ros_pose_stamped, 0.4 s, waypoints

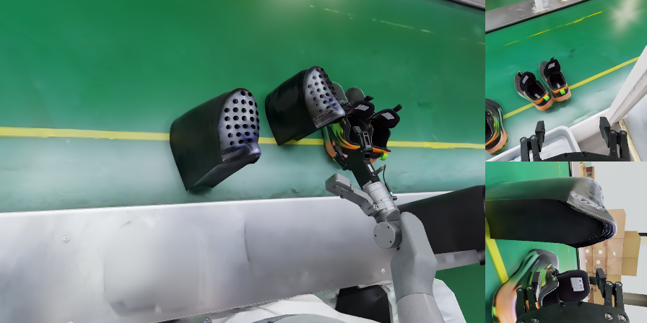R 458 -610 126, 96 3 -29, 29 -6 96, 70. L 261 434 356, 77 -28 -57, -37 -93 -4, 70. Camera 157 203 926, 26 -51 -82, -16 -86 49
right_pose: {position: {x: 0.4585, y: -0.6095, z: 0.1263}, orientation: {x: 0.577, y: 0.556, z: 0.445, w: 0.399}}
right_gripper: {position: 0.0704}
left_pose: {position: {x: 0.2613, y: 0.4338, z: 0.3556}, orientation: {x: 0.869, y: -0.174, z: 0.458, w: 0.071}}
left_gripper: {position: 0.0704}

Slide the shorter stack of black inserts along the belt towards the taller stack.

right_pose: {position: {x: 0.4766, y: -0.6089, z: 0.1107}, orientation: {x: 0.577, y: 0.557, z: 0.445, w: 0.398}}
